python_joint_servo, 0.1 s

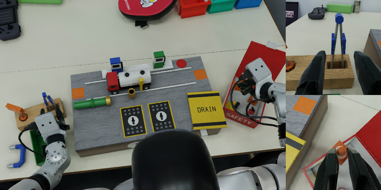R joints -12 -66 -8 2 33 52 43, 324 -311 122, 68 24 -69, 39 -92 6, 14. L joints -17 76 -68 -5 -70 -41 38, 330 287 97, 97 20 -14, 20 -98 1, 36. Camera -55 55 849, 46 -7 -88, -14 -99 0
right.servo_j([-0.204, -1.155, -0.140, 0.037, 0.578, 0.912, 0.751])
right.gripper.move(0.014)
left.servo_j([-0.305, 1.331, -1.192, -0.091, -1.224, -0.724, 0.657])
left.gripper.move(0.036)

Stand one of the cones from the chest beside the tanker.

right.servo_j([-0.192, -1.084, -0.242, -0.223, 0.672, 1.085, 0.587])
right.gripper.move(0.000)
